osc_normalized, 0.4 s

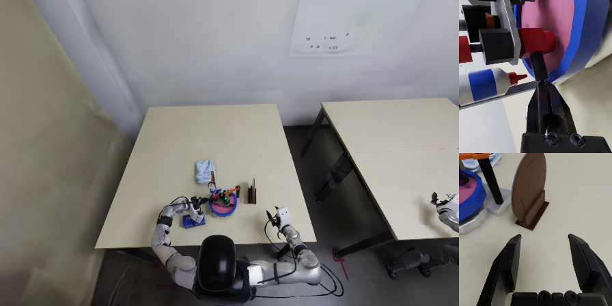R 287 -247 134, 86 35 -36, 37 -93 -1, 49. L 361 100 102, 47 -75 -47, -25 40 -88, 0. Camera -65 -41 1072, 62 1 -79, 0 -100 -2

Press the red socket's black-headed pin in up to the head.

[0.000, 0.000, 0.000, 0.000, 0.000, 0.000, -0.21, 0.000, -0.002, -0.002, 0.000, 0.000, 0.000, 1.00]
